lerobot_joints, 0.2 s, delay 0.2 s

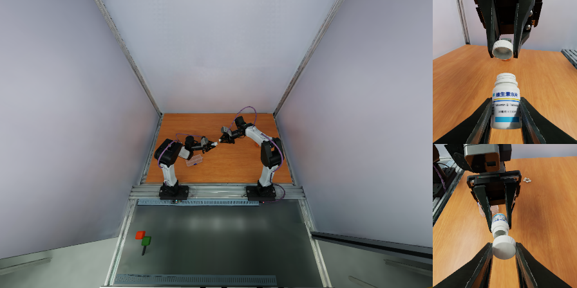R joints 21 108 81 -41 -55 -60, 336 -29 169, -10 85 -52, 100 7 -7, 23. L joints -20 111 36 65 57 7, 320 31 127, 20 -98 -10, -98 -20 2, 27. Camera -162 6 967, 50 0 -86, 0 -100 0
{"right_j1.pos": 21.1, "right_j2.pos": 108.0, "right_j3.pos": 81.3, "right_j4.pos": -41.0, "right_j5.pos": -55.4, "right_j6.pos": -59.5, "right_grip.pos": 25, "left_j1.pos": -20.3, "left_j2.pos": 111.1, "left_j3.pos": 35.6, "left_j4.pos": 65.4, "left_j5.pos": 57.5, "left_j6.pos": 7.4, "left_grip.pos": 29}

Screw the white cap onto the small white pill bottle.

{"right_j1.pos": 19.9, "right_j2.pos": 107.2, "right_j3.pos": 81.0, "right_j4.pos": -43.1, "right_j5.pos": -56.2, "right_j6.pos": -60.7, "right_grip.pos": 0, "left_j1.pos": -19.9, "left_j2.pos": 111.3, "left_j3.pos": 35.9, "left_j4.pos": 65.5, "left_j5.pos": 57.6, "left_j6.pos": 7.7, "left_grip.pos": 0}
